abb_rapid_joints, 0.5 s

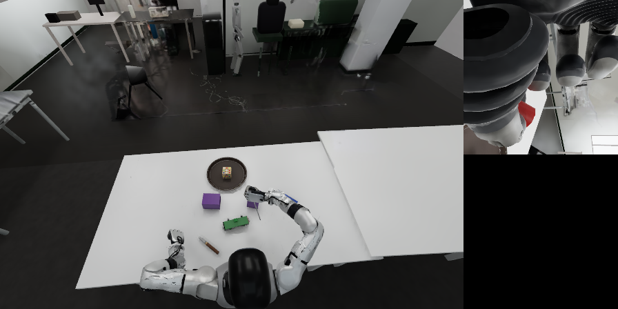R joints -109 -60 129 4 -62 12 -40, 391 -60 230, 91 16 -38, 22 -97 13, 14, tips -5 -87 128, -7 -113 129, 4 -79 86, 19 -84 84, 33 -87 74. L joints -51 95 -115 -35 26 59 8, 222 334 45, 3 50 -86, 100 -6 0, 13, tips -10 83 132, -12 109 132, -1 79 85, 14 83 83, 28 83 77. Camera -73 42 1062, 64 -2 -77, -6 -100 -2
T_ROB_R: MoveAbsJ [-109.0,-60.4,129.0,3.7,-62.3,11.6,-39.7], vmax, fine, tool0;
T_ROB_R: g_MoveTo 13.6;
T_ROB_R: Set_thumb [-4.8,-86.5,128.4];
T_ROB_R: Set_index [-7.0,-113.0,128.9];
T_ROB_R: Set_middle [3.8,-79.4,85.9];
T_ROB_R: Set_ring [18.6,-83.6,83.7];
T_ROB_R: Set_little [33.3,-87.4,73.7];
T_ROB_L: MoveAbsJ [-51.5,95.2,-115.4,-35.0,25.5,59.3,7.7], vmax, fine, tool0;
T_ROB_L: g_MoveTo 13.2;
T_ROB_L: Set_thumb [-9.7,82.6,131.9];
T_ROB_L: Set_index [-12.4,108.9,131.9];
T_ROB_L: Set_middle [-1.0,79.2,85.1];
T_ROB_L: Set_ring [13.9,82.6,83.2];
T_ROB_L: Set_little [28.3,82.8,76.7];

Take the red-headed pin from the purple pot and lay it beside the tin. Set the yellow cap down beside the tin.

T_ROB_R: MoveAbsJ [-108.5,-57.8,126.1,-1.2,-65.0,2.2,-44.4], vmax, fine, tool0;
T_ROB_R: g_MoveTo 0.0;
T_ROB_R: Set_index [-6.9,-112.6,128.7];
T_ROB_R: Set_middle [3.8,-79.4,86.0];
T_ROB_R: Set_ring [18.6,-83.6,83.9];
T_ROB_L: g_MoveTo 0.0;
T_ROB_L: Set_index [-12.4,108.7,131.8];
